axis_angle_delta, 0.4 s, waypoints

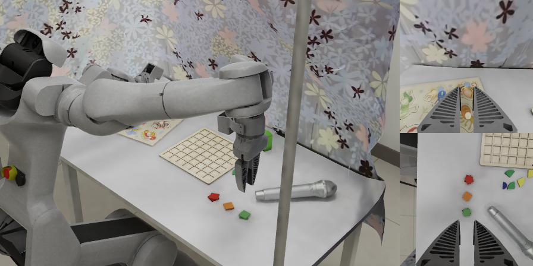R 407 -297 122, 0 0 -100, 100 7 0, 31. L 672 247 47, 82 1 -57, 2 -100 1, 28. Camera -683 -1147 1235, 60 57 -57, 69 -73 0

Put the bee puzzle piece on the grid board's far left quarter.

right position: 0.0 0.0 0.0; gripper: 3.1
left position: 1.8 -0.1 -1.6; rotation: 0.87 -0.34 0.36 0.5; gripper: 3.0
